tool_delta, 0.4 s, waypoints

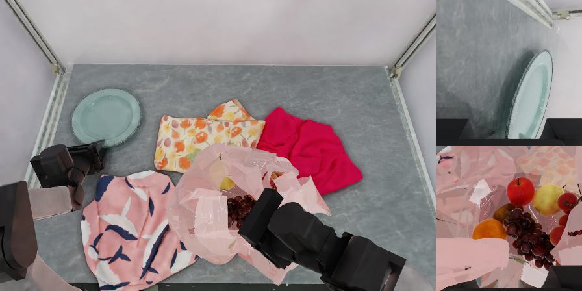R 101 646 87, -51 79 34, 55 -1 83, 26. L -338 778 373, -11 57 82, -7 -82 56, 28. Camera 801, 0 90 43, 100 0 0

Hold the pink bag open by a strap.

R599511556502514498547 L500525448512500502501
